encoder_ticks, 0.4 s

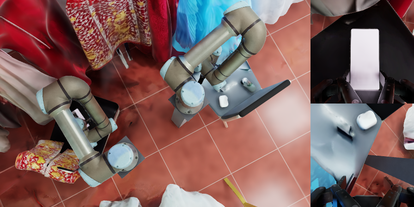R joints -3 -19 140 -194 -100 -115, 76 -442 538, -16 32 -93, -38 85 36, 87. L joints 81 -5 129 -222 -89 -184, 352 314 477, 14 -1 -99, -8 -100 0, 69. Camera -143 136 2888, 12 -11 -99, -66 -76 0
2019,1834,3642,-157,909,739,87,2968,1994,3517,-482,1033,-46,69

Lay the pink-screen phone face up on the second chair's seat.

2204,1769,3717,-105,998,756,88,2915,1923,3548,-439,1024,20,29
